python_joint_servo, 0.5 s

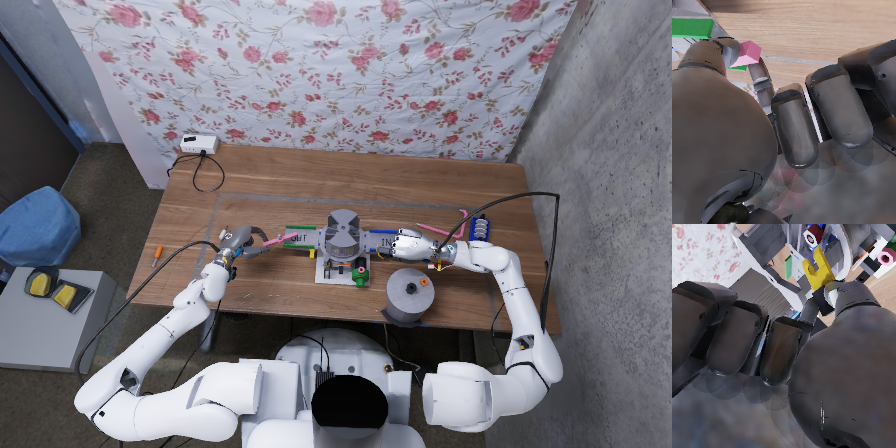R joints -42 -57 -14 -97 -80 61 -40, 453 -120 185, 41 48 -77, -21 -78 -59, 10, tips -53 -154 225, -53 -172 227, -21 -142 134, -1 -145 130, 17 -145 120. L joints 86 68 -2 -121 -6 13 11, 493 255 128, 20 -48 -85, 92 39 -1, 10, tips -71 157 212, -72 176 213, -35 150 115, -15 151 116, 7 157 113. Camera -93 26 1264, 51 0 -86, 5 -100 2
right.servo_j([-0.736, -1.001, -0.241, -1.691, -1.405, 1.060, -0.697])
right.gripper.move(0.010)
right.move_thumb(-0.053, -0.154, 0.225)
right.move_index(-0.053, -0.172, 0.227)
right.move_middle(-0.021, -0.142, 0.134)
right.move_ring(-0.001, -0.145, 0.130)
right.move_little(0.017, -0.145, 0.120)
left.servo_j([1.505, 1.182, -0.039, -2.120, -0.111, 0.231, 0.194])
left.gripper.move(0.010)
left.move_thumb(-0.071, 0.157, 0.212)
left.move_index(-0.072, 0.176, 0.213)
left.move_middle(-0.035, 0.150, 0.115)
left.move_ring(-0.015, 0.151, 0.116)
left.move_little(0.007, 0.157, 0.113)

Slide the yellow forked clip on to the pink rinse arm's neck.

right.servo_j([-0.714, -1.025, -0.298, -1.687, -1.376, 1.019, -0.709])
right.gripper.move(0.000)
left.servo_j([1.198, 1.150, 0.198, -2.053, -0.047, 0.166, 0.056])
left.gripper.move(0.000)
